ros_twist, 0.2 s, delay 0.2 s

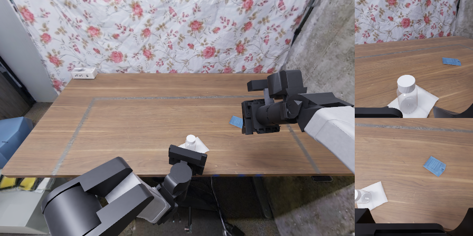R 357 -220 190, 62 5 -78, 9 -100 1, 49. L 349 -19 67, 94 -32 -11, -32 -95 -1, 74. Camera 11 43 627, 69 -3 -73, -3 -100 1

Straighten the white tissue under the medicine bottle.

right_twist: {linear: {x: 0.005, y: -0.003, z: 0.002}, angular: {x: -0.02, y: -0.02, z: 0.01}}
right_gripper: {position: 0.048}
left_twist: {linear: {x: -0.001, y: 0.003, z: -0.003}, angular: {x: 0.00, y: 0.01, z: 0.02}}
left_gripper: {position: 0.074}
